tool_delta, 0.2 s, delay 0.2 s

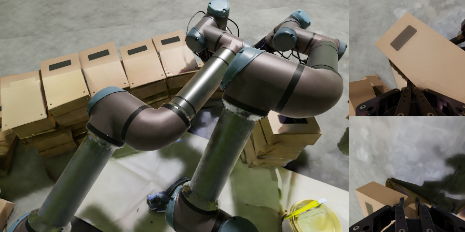R 315 739 821, -50 85 13, 32 33 -89, 30. L 161 722 799, 3 99 14, 86 5 -51, 1. Camera 871, 0 81 58, 100 0 0

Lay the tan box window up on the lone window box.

R504504524498498499501 L497498521500499498499
